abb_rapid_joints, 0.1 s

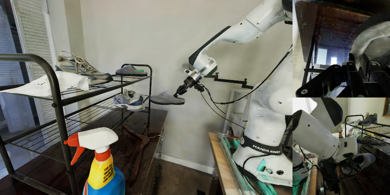R joints -11 -17 -33 -151 52 147 -105, 403 -271 192, 61 19 -77, -32 95 -2, 17. Camera 324 576 405, 34 -90 -28, -93 -36 4
MoveAbsJ [-11.1,-16.6,-33.0,-150.5,51.7,146.8,-104.9], vmax, fine, tool0;
g_MoveTo 16.8;

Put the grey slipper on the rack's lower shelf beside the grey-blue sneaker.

MoveAbsJ [-11.7,-18.6,-26.1,-148.5,49.0,151.0,-89.7], vmax, fine, tool0;
g_MoveTo 0.0;
